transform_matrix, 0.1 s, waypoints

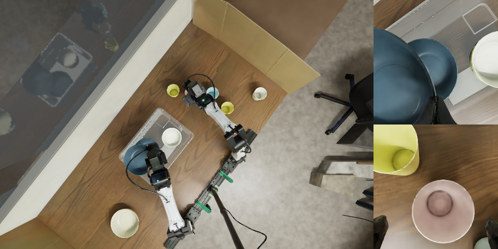R 461 -387 126, 46 -10 -88, -17 -99 2, 93. L 407 18 237, 49 -12 -86, -53 -83 -19, 3. Camera 307 -146 1443, 5 -6 -100, -79 -61 0
right matrix: 0.872 -0.171 0.459 0.461 -0.143 -0.985 -0.097 -0.387 0.469 0.019 -0.883 0.126; gripper: 0.093
left matrix: 0.693 -0.531 0.488 0.407 -0.549 -0.827 -0.120 0.018 0.467 -0.185 -0.865 0.237; gripper: 0.003

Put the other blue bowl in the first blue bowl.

right matrix: 0.865 -0.157 0.476 0.463 -0.137 -0.988 -0.076 -0.389 0.482 0.000 -0.876 0.128
left matrix: 0.683 -0.522 0.511 0.409 -0.560 -0.824 -0.093 0.019 0.469 -0.223 -0.855 0.239; gripper: 0.000
